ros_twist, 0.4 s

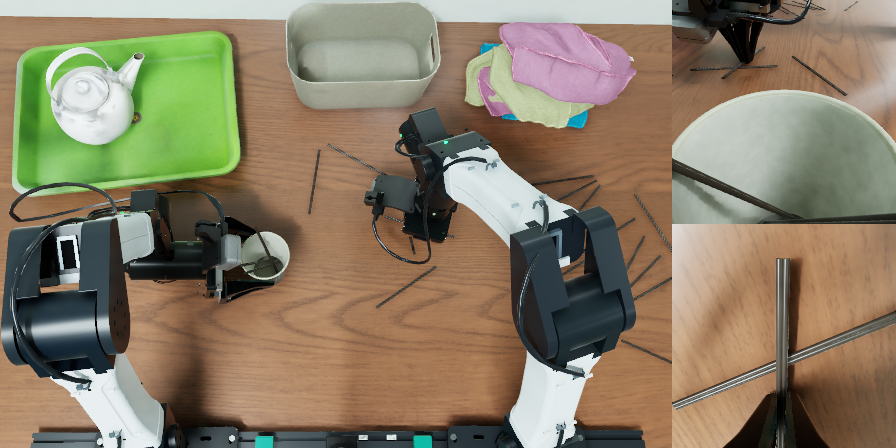R 350 -133 13, -1 1 -100, 96 -29 -1, 3. L 274 118 63, 6 -97 -23, -100 -6 0, 67. Camera 44 39 904, 33 -3 -94, -1 -100 3

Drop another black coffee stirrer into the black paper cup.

right_twist: {linear: {x: 0.007, y: 0.005, z: 0.068}, angular: {x: 0.05, y: -0.06, z: -0.01}}
right_gripper: {position: 0.000}
left_twist: {linear: {x: 0.000, y: 0.000, z: 0.000}, angular: {x: 0.00, y: 0.00, z: 0.00}}
left_gripper: {position: 0.065}
